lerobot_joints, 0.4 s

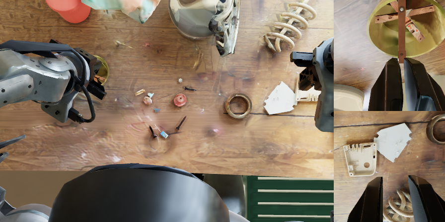R joints -90 -79 81 14 0 -75 77, 216 -216 142, -19 0 -98, 4 100 0, 19. L joints -99 76 -112 -23 65 -28 -27, 248 135 53, 31 -18 -94, 49 87 -1, 4. Camera 141 -4 705, 4 1 -100, 5 -100 -1
{"right_j1.pos": -89.7, "right_j2.pos": -78.5, "right_j3.pos": 81.4, "right_j4.pos": 14.2, "right_j5.pos": 0.1, "right_j6.pos": -75.5, "right_j7.pos": 76.5, "right_grip.pos": 23, "left_j1.pos": -99.3, "left_j2.pos": 75.6, "left_j3.pos": -112.5, "left_j4.pos": -23.1, "left_j5.pos": 65.2, "left_j6.pos": -28.0, "left_j7.pos": -26.6, "left_grip.pos": 5}

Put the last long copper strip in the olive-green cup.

{"right_j1.pos": -89.7, "right_j2.pos": -78.5, "right_j3.pos": 81.4, "right_j4.pos": 14.2, "right_j5.pos": 0.1, "right_j6.pos": -75.5, "right_j7.pos": 76.5, "right_grip.pos": 22, "left_j1.pos": -96.6, "left_j2.pos": 74.2, "left_j3.pos": -113.4, "left_j4.pos": -21.5, "left_j5.pos": 67.7, "left_j6.pos": -25.3, "left_j7.pos": -25.5, "left_grip.pos": 21}
